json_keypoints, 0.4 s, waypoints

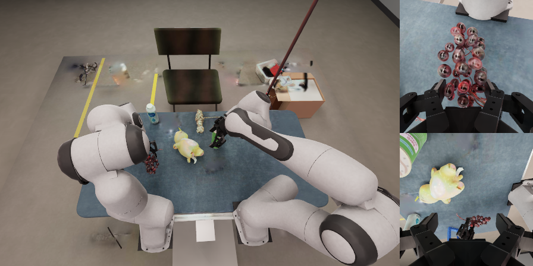R 307 -50 304, -3 54 -84, -99 12 12, 85. L 302 290 113, -51 -23 -83, -30 95 -8, 56. Camera -134 31 1109, 51 -3 -86, -5 -100 0
{"right": {"points": [310.9, -114.4, 405.4, 358.7, -56.5, 298.1, 255.2, -43.6, 310.3]}, "left": {"points": [363.6, 317.7, 212.1, 290.9, 325.7, 109.7, 313.9, 253.3, 116.0]}}

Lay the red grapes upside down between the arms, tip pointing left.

{"right": {"points": [330.2, -121.1, 398.5, 377.4, -40.8, 306.4, 277.4, -21.4, 331.9]}, "left": {"points": [388.1, 317.7, 242.7, 304.0, 271.0, 168.6, 325.5, 242.1, 171.3]}}
